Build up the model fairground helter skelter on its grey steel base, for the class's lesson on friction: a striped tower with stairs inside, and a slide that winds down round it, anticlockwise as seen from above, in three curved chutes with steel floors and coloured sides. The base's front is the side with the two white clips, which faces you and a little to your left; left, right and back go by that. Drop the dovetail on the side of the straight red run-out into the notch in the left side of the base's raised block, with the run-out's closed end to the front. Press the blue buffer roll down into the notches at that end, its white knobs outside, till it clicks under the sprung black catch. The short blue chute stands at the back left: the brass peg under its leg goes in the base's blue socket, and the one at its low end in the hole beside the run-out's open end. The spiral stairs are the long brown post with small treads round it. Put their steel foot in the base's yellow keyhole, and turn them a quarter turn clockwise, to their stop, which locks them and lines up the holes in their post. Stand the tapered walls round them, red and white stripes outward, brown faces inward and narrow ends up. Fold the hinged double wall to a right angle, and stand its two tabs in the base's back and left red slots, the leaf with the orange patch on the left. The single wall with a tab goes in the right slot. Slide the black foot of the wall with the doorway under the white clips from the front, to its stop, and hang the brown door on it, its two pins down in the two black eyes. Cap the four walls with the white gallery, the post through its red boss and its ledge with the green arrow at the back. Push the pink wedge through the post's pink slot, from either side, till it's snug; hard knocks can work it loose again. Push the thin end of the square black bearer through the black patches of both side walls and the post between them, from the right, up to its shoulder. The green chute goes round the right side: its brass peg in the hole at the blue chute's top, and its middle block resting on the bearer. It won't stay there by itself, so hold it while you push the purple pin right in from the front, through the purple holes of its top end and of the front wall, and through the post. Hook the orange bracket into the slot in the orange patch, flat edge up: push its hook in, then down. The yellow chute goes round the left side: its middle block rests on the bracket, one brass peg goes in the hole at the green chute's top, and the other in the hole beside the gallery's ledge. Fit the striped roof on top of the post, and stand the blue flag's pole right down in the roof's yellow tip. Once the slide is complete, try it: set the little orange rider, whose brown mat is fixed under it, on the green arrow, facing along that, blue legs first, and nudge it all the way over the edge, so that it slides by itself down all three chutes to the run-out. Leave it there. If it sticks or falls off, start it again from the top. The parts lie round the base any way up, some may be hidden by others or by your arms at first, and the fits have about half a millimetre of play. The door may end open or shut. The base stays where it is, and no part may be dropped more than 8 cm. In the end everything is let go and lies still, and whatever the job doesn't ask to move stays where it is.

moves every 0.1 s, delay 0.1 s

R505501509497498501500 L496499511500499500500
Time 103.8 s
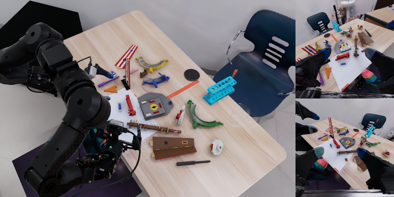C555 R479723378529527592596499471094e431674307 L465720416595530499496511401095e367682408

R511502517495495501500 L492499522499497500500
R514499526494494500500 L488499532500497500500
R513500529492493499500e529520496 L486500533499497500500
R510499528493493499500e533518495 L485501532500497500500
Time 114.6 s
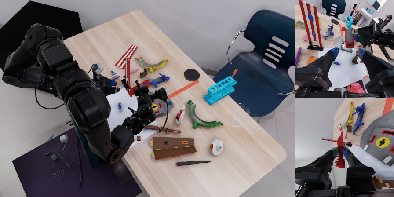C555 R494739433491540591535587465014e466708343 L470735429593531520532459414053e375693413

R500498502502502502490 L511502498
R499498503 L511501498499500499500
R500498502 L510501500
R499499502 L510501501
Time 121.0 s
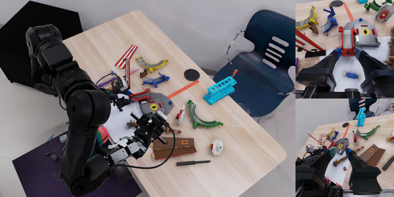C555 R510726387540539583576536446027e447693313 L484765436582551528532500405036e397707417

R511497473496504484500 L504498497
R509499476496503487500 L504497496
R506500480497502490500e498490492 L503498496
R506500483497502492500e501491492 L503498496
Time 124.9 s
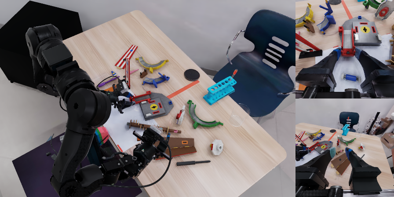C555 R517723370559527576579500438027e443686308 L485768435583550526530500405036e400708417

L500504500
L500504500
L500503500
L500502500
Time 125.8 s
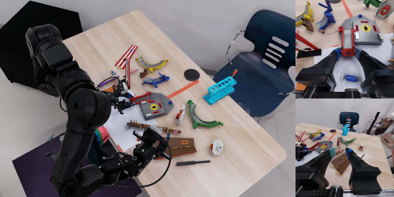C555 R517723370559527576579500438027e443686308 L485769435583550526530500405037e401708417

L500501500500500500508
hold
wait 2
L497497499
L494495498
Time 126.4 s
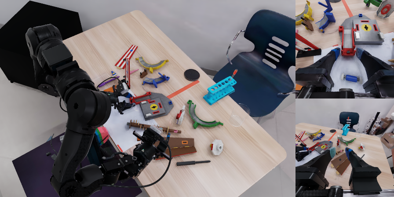C555 R517723370559527576579500438027e443686308 L485769435583550526530500405045e400708417

L487492497
L478493496
L475491494500500504500
L475491494500500506500
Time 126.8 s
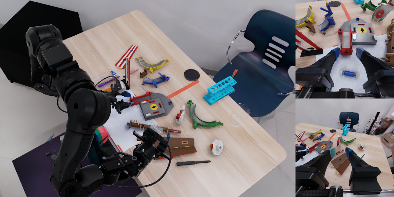C555 R517723370559527576579500438027e443686308 L482765433583549525530499405045e396707416

L481490494498501511500
L486491495497502516500
L490487497497503517500
L490487498497503517500
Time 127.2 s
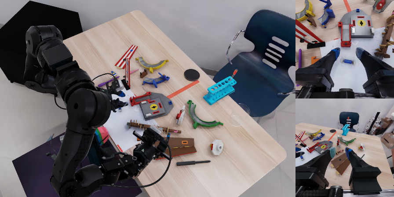C555 R517723370559527576579500438027e443686308 L476762430573564522529500404045e390704417

L487488500497503516527
L485488501497504516527
L483490502498504516517
L483491504499505516500
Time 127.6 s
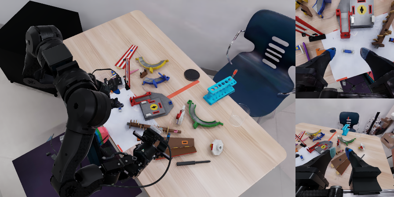C555 R517723370559527576579500438027e443686308 L470759429555582515525501403070e389703421

L485495500499506516500
L489498498499507515500
L495497496499506513500
L498496497499503511500
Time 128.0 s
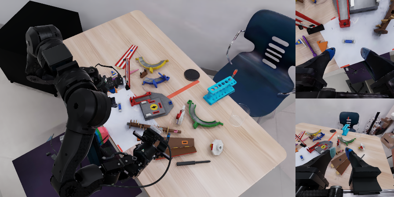C555 R517723370559527576579500438027e443686308 L463758427535593508517502401072e391704425

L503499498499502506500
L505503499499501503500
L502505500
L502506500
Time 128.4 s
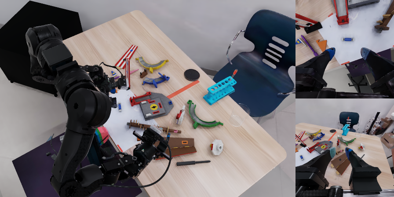C555 R517723370559527576579500438027e443686308 L463758427527596507514503401072e395705426

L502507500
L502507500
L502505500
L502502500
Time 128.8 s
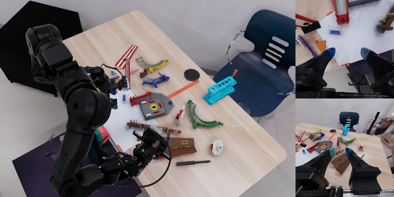C555 R517723370559527576579500438027e443686308 L463761427526596506514503401072e396706426

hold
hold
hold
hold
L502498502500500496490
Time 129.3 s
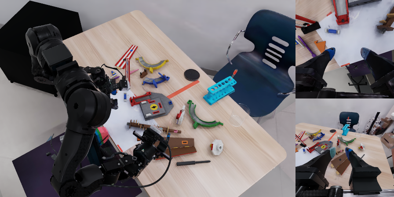C555 R517723370559527576579500438027e443686308 L464761427526596506514503401072e396706426

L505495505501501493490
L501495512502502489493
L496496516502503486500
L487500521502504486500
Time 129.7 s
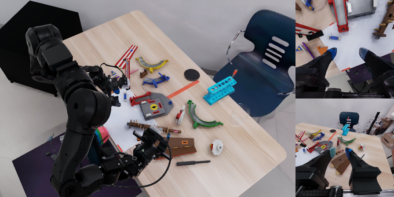C555 R517723370559527576579500438027e443686308 L468759428538592506513501401063e394705426

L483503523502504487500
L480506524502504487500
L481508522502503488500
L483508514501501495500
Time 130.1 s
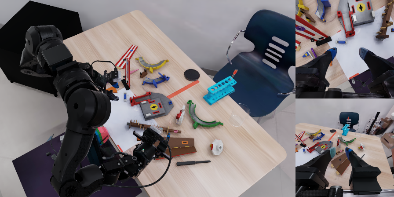C555 R517723370559527576579500438027e443686308 L467757436562578504506500400063e384698430

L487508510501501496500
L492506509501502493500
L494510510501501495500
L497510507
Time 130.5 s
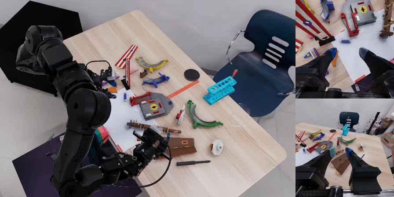C555 R517723370559527576579500438027e443686308 L464759440570571503504500400063e381695431

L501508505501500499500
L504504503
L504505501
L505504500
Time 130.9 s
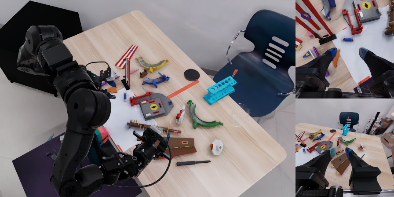C555 R517723370559527576579500438027e443686308 L463763442571570503504500400063e382696431

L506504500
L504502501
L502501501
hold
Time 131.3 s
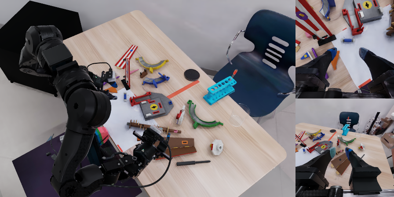C555 R517723370559527576579500438027e443686308 L465764442571570503505500400063e384697431

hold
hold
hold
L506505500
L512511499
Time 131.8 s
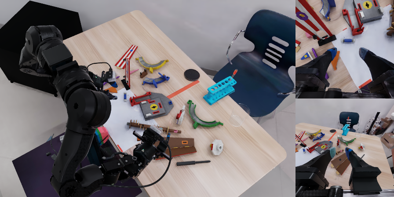C555 R517723370559527576579500438027e443686308 L465764442571570504504501400063e384698431

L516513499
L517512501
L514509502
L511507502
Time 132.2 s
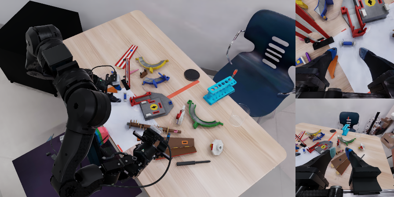C555 R517723370559527576579500438027e443686308 L470769441571571503504501400063e389701430

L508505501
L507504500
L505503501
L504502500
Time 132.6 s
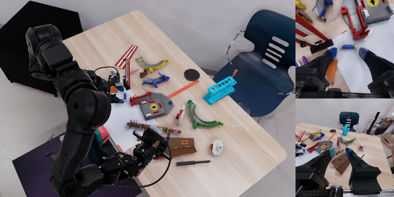C555 R517723370559527576579500438027e443686308 L472771442571570504504501400063e393703430

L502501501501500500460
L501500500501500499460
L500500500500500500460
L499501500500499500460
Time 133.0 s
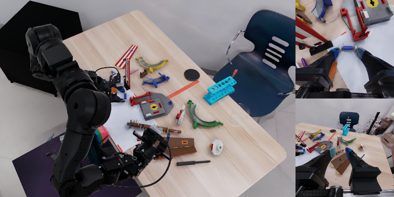C555 R517723370559527576579500438027e443686308 L473772442572570504504501400050e393704430

L500501501500499500460
L498499501
L497496502
L497492502
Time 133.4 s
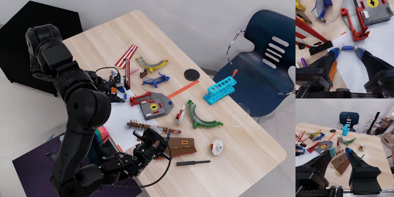C555 R517723370559527576579500438027e443686308 L474771441572569504504501400050e393704430

L497491503
L497487503
L497483503
L497480503
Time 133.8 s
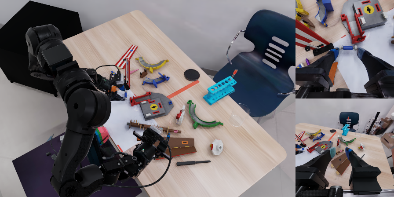C555 R517723370559527576579500438027e443686308 L474767441572569503504500400050e391703430

L496480502
L496488502
L496496502
L496501502
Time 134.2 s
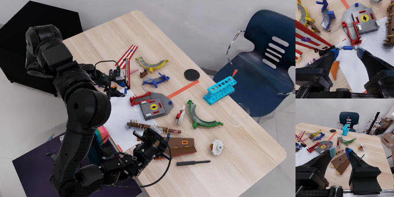C555 R517723370559527576579500438027e443686308 L474760442573569503504501400050e389701431

L497501502
L497500502
L497500502
L498501502
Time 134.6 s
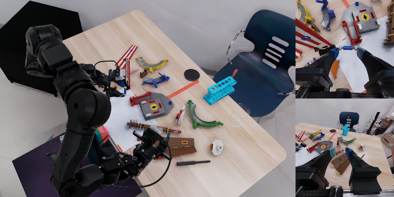C555 R517723370559527576579500438027e443686308 L474760442572569504504501400050e388701431

hold
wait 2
L504497496501497497490
L507495491503494494490
L514498481501491490490
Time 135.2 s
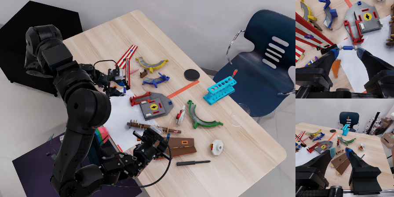C555 R517723370559527576579500438027e443686308 L473761443572569506506502400050e388700431

L518502476499490488490
L514504479498492492490
L512504484499492493490
L512503488500492493490
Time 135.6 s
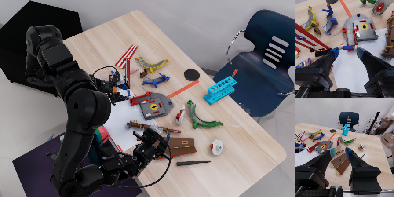C555 R517723370559527576579500438027e443686308 L478760438579559517519503402050e390704423

L509504489499495495490
L509503491500496496490
L509503495501496496490
L510503493500497496490
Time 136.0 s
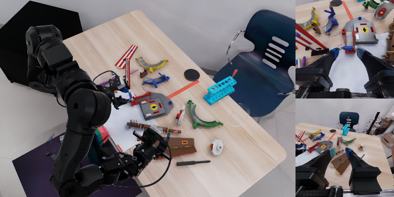C555 R517723370559527576579500438027e443686308 L481762436581553526529503404050e393706417

L508503495
L506504496
L505505497
L505504497
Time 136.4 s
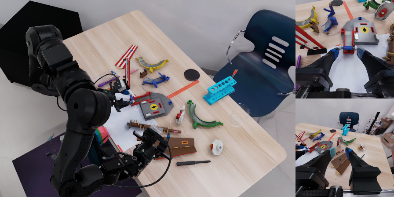C555 R517723370559527576579500438027e443686308 L482764435581551528532502405050e395707415

L504502497
L503501497
L502501497
L502501497
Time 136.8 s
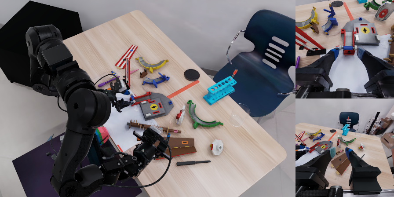C555 R517723370559527576579500438027e443686308 L483764435582550529532502405050e396707415

L502501497
L502501497
L501500498
hold
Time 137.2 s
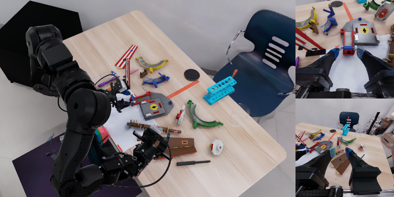C555 R517723370559527576579500438027e443686308 L483764435582550528532502405050e397707415

hold
L501502498
L501503498500501501490
L501506498
L500509498
L499510498
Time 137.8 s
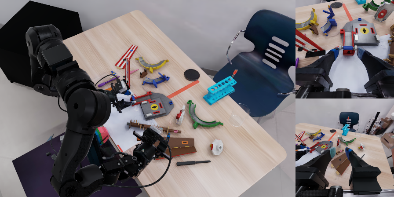C555 R517723370559527576579500438027e443686308 L484764435583548529531503405050e397707415

L497513498498500503490
L496515498498500504490
L494517498498500505490
L492518498498500506490
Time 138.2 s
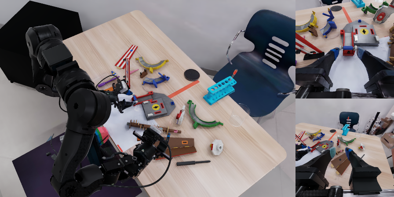C555 R517723370559527576579500438027e443686308 L486764435585545529531503405050e399708415

L500500500500500500490
L500500500
L498502500
L498502500
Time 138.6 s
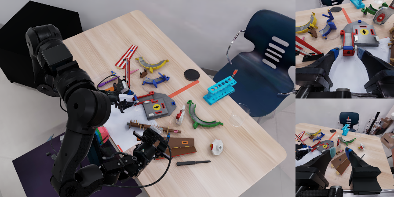C555 R517723370559527576579500438027e443686308 L487764435585544528530503405050e400708416

L498502500
L497503499499500502490
L496504499498501504490
L497503498498501505490
L497503498498501505490
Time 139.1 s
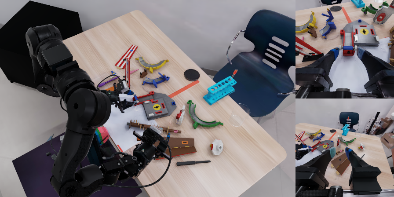C555 R517723370559527576579500438027e443686308 L487764435584546528530503405050e400708416

L497503498498501504490
L497503498498501504490
L497503498
L497503498
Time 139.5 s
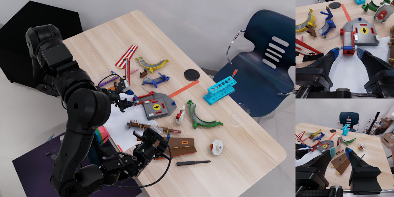C555 R517723370559527576579500438027e443686308 L487764435582550527530502404050e399708416

L497503498
L497502498
L497502498
L497502498
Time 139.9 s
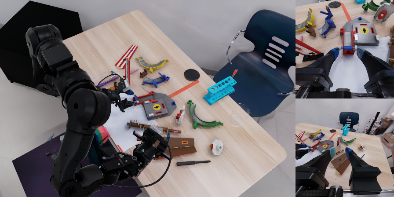C555 R517723370559527576579500438027e443686308 L487764435582550527530502404050e399708416

L497502498
L498501500
L499500502
L499499502
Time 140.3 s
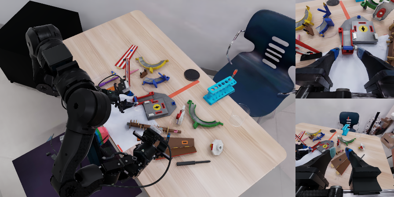C555 R517723370559527576579500438027e443686308 L487765434582552525528501404050e399708416

L499500502
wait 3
L501502502501499499490
L502503504501498498490
L503506502
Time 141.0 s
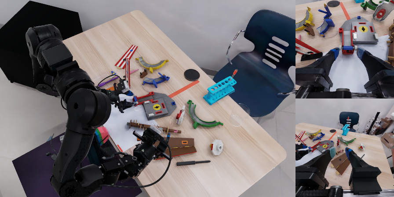C555 R517723370559527576579500438027e443686308 L486765434583550525528502404050e399708416

L501510501
L501508501
L500508500
L500510500
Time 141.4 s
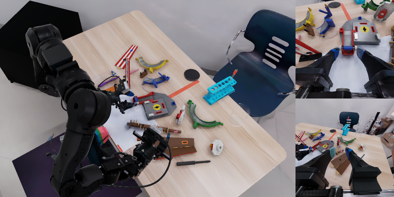C555 R517723370559527576579500438027e443686308 L487767435584548527529502404050e401708416

L500509500
L500507500
L501503500
L501502499e502500506
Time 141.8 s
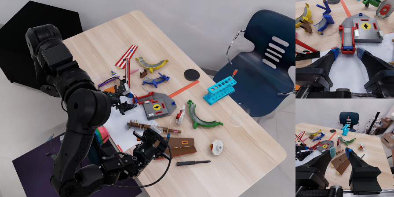C555 R517723370559527576579500438027e443686308 L487769434583549527530502404050e403709416

L501502499e501500506
L500502500
L500502500
L500502500
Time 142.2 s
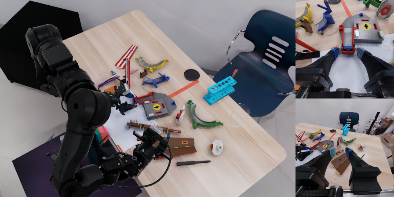C555 R517723370559527576579500438027e443686308 L487769434583549527531501405050e403709417

L500502500
L499502500
L499503499
L499503499
L497502500
L494502501500499501490
L493501501
L492501500
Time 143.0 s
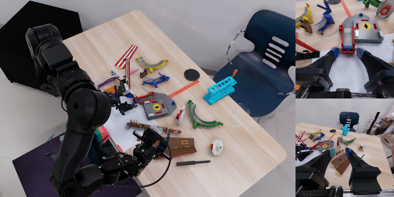C555 R517723370559527576579500438027e443686308 L487769434583549527530501405050e403709417

L490502500500498500490
L490502500
L490502500
L491502501500498501490
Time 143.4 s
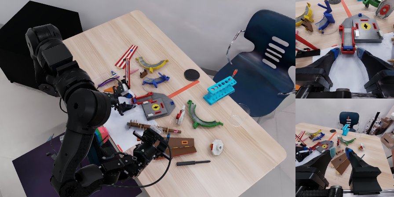C555 R517723370559527576579500438027e443686308 L485769434583548527531501405050e401709417

L491502501
L491502501
L492502502
L494502502
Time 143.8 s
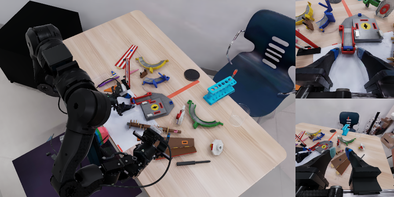C555 R517723370559527576579500438027e443686308 L484769433583549528531501405050e400708416

L495502502
L495502502
L495502502
L496502502
L497502502
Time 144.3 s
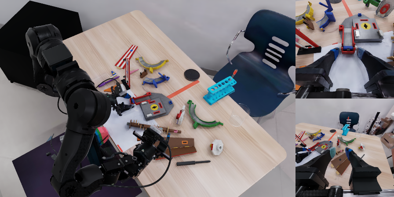C555 R517723370559527576579500438027e443686308 L483769433583548528532501405050e400708416

L497501502
L498501502
L498501502
L499501501
L499501501
L499501501500499500514
